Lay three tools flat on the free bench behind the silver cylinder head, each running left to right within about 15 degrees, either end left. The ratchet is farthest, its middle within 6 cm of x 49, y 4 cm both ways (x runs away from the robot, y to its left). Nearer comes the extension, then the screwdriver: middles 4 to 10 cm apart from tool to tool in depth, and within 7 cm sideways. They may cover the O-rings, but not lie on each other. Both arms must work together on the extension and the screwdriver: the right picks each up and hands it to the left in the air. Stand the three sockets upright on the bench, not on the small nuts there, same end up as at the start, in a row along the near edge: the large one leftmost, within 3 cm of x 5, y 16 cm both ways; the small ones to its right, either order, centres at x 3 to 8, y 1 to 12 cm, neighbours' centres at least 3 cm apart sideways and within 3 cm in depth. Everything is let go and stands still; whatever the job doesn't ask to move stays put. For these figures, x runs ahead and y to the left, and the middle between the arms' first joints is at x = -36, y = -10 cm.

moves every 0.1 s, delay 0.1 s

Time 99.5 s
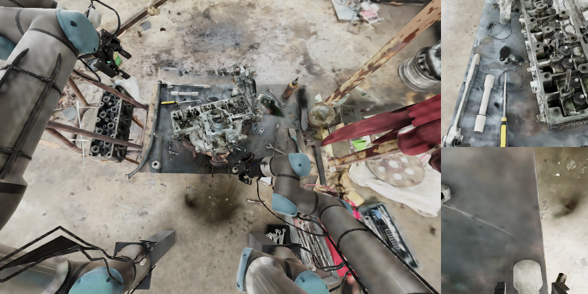C572 R520693285443582509484500401040 L421626365548588506512500401087

R499505500
R499503500
R499501500500500500460
R500501500500500500460
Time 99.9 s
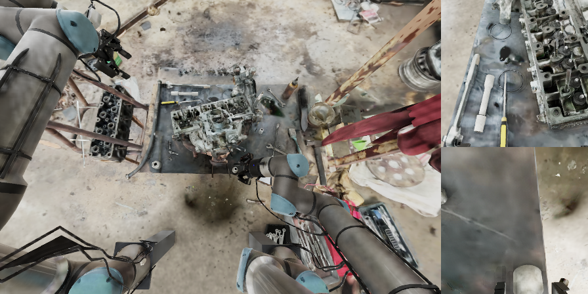C572 R520694285443582509484500401040 L421626365548588506512500401087

R500500500500500500460
hold
R502494500500500500468
R504488499500500500475
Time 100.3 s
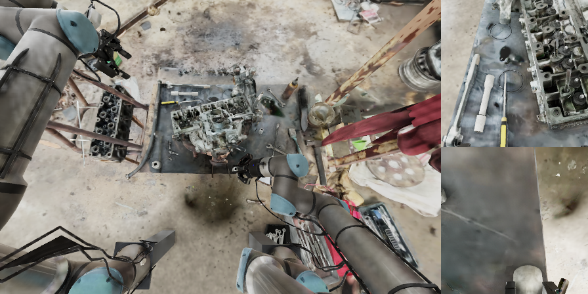C572 R520695285443582509484500401025 L421626365548588506512500401087

R505473496500504500475
R506460494500509500475
R494450485500516500490
R481443475500522500490
